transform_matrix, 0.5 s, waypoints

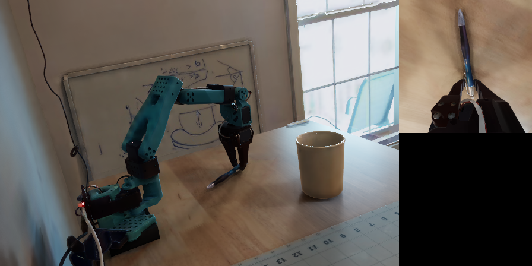R 244 77 17, -2 -1 -100, -27 96 -1, 14. Camera -60 -521 324, 33 89 -32, 91 -39 -15
matrix: -0.962 -0.272 -0.019 0.244 -0.272 0.962 -0.012 0.077 0.022 -0.006 -1.000 0.017; gripper: 0.014

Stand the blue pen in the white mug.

matrix: -0.877 -0.078 0.475 0.276 -0.050 0.996 0.071 0.037 -0.479 0.039 -0.877 0.131; gripper: 0.000
